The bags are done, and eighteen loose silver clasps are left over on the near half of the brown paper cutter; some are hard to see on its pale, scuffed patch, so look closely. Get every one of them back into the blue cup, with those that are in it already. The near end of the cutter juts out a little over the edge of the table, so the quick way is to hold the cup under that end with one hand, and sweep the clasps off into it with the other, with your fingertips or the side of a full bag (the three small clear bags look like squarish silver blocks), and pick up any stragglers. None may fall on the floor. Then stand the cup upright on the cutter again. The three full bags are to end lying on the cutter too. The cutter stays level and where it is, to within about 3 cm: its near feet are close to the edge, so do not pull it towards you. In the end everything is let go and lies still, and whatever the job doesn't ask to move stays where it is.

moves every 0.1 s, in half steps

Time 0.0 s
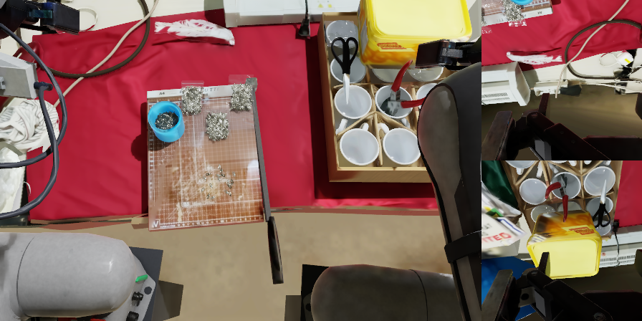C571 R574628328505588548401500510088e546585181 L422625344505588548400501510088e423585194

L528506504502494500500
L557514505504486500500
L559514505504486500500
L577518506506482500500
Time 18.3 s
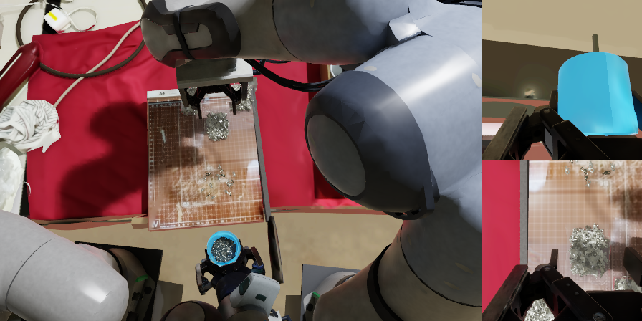C571 R483701340506592461401501488070e534572285 L485730275481567572403500474072e404633176

R490550505498492502500 L513492541504522500490
R496540502498494502500 L511490539502520500490
R498530502498494502500 L511492533502518500490
R500524502 L511492531502518500490
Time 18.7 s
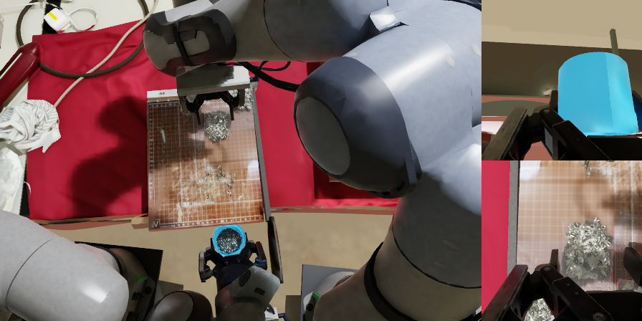C571 R482708341506591460401501487070e533575289 L488729279489567574401500484072e404635176

R502518502 L506492526502514500490
R502518502 L500494520502508500490
R502518502 L497494512
R502514502 L495494508
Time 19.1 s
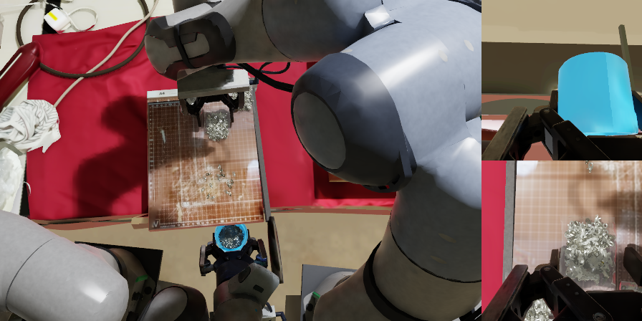C571 R481711341506591460401501487070e532577291 L489729282493566575400501490072e403636176

R502516502 L495494506
R502518502 L495494506
R504516502 L495496506
R504510502 L494498504
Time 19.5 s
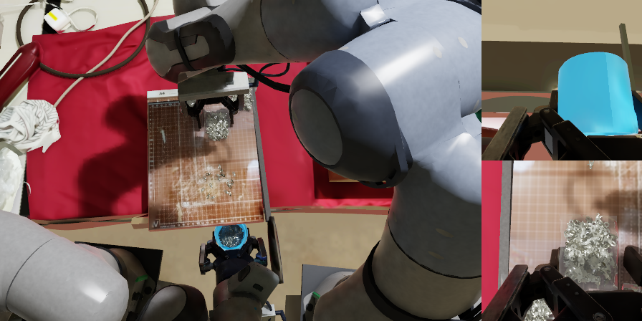C571 R481713340506591460401501486070e532578292 L489729283493565575400501490072e403636176

R504506504 L496500500
R504504502 L496500498
R504504502 L498502496
R504504502 L498502496
R504504502 L498502496
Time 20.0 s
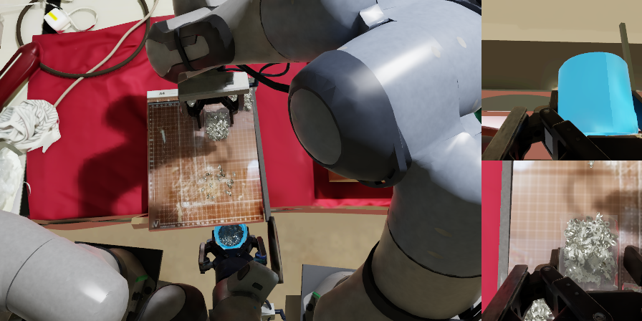C571 R481714341506591460401501486070e532578292 L489728283493565575400501490072e403636176

R504504502 L498502496
R504504502 L498502496
R504504502 L498502496
R504504500 L498502496
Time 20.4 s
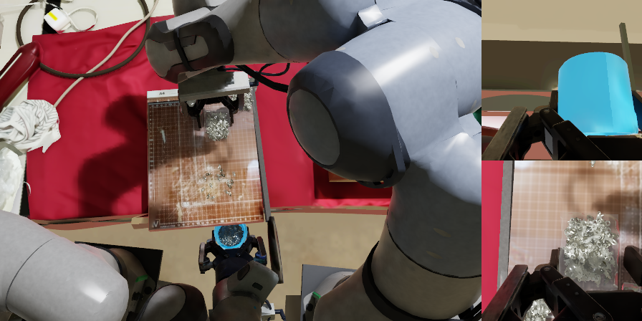C571 R481714341507592460401501485070e532578292 L489728283493565575400501490072e403636176

R504504500 L498502496
R504504500 L498502496
R504504500 L498502496
R504504500 L498502496
R504504500
